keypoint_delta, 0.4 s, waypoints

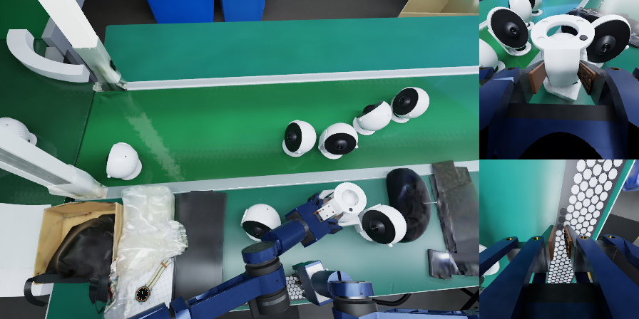R 176 761 -37, -3 100 0, 29 0 -96, 13. L 264 661 142, 69 63 37, 49 -1 -87, 44. Camera 780, 1 92 40, 100 -1 0

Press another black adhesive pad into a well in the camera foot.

R500503500499501504501501495 L500500500497500505502500495
